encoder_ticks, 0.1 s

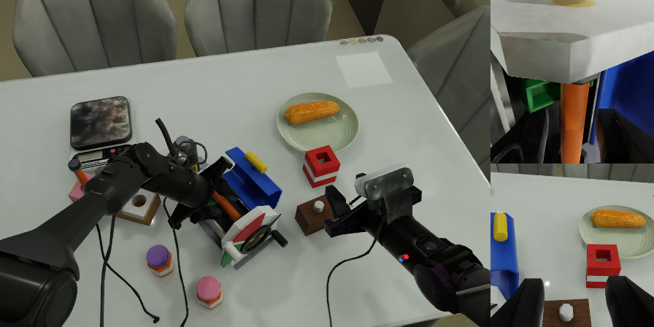R joints 9 68 -27 -3 -12 4, 330 -215 182, 88 21 -42, 23 -97 0, 42. L joints -26 124 -91 -46 51 -23, 399 -14 69, 5 -61 -79, 41 -71 57, 31. Camera 13 7 743, 57 -9 -82, -16 -99 0
2152,2819,1746,2010,1906,2098,42,1750,3456,1007,1524,2625,1790,31

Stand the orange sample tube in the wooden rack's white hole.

2152,2819,1746,2010,1906,2098,42,1750,3454,1005,1527,2628,1786,0
